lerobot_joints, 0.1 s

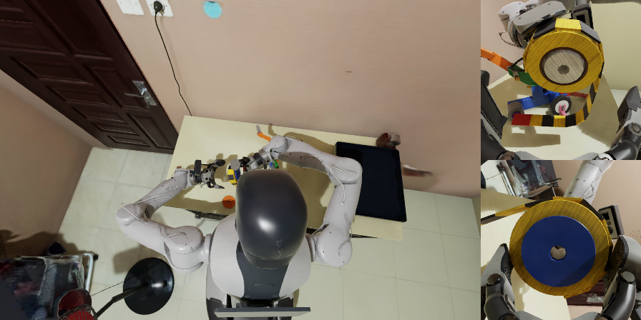R joints 10 -64 -25 -83 -83 -4 -61, 320 88 231, -49 86 -16, 30 33 89, 100. L joints 39 -28 -8 -91 64 -42 71, 322 134 214, 1 -94 34, -100 -1 0, 120. Camera 26 56 1227, 34 1 -94, -1 -100 -1
{"right_j1.pos": 9.5, "right_j2.pos": -63.7, "right_j3.pos": -24.8, "right_j4.pos": -83.4, "right_j5.pos": -83.4, "right_j6.pos": -4.4, "right_j7.pos": -60.8, "right_grip.pos": 83, "left_j1.pos": 38.6, "left_j2.pos": -28.1, "left_j3.pos": -7.9, "left_j4.pos": -90.6, "left_j5.pos": 64.1, "left_j6.pos": -42.3, "left_j7.pos": 70.8, "left_grip.pos": 100}

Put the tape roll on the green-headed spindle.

{"right_j1.pos": 9.7, "right_j2.pos": -63.7, "right_j3.pos": -24.7, "right_j4.pos": -83.4, "right_j5.pos": -83.4, "right_j6.pos": -4.5, "right_j7.pos": -60.9, "right_grip.pos": 49, "left_j1.pos": 38.0, "left_j2.pos": -29.9, "left_j3.pos": -8.1, "left_j4.pos": -92.1, "left_j5.pos": 62.8, "left_j6.pos": -41.7, "left_j7.pos": 68.2, "left_grip.pos": 100}
